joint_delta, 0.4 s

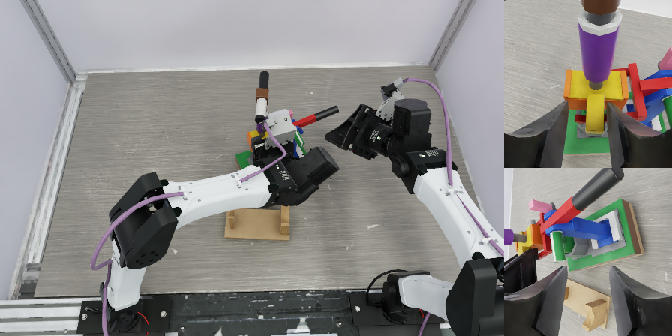R joints 5 68 50 -14 -24 34, 336 -186 207, 73 49 -47, 7 -75 -65, 41. L joints -64 113 90 -32 -76 -53, 334 -16 192, 93 30 -20, 30 -95 -3, 37. Camera -182 16 959, 51 -1 -86, -3 -100 -1

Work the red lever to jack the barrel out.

R500500500500500500499 L496503506501501491499
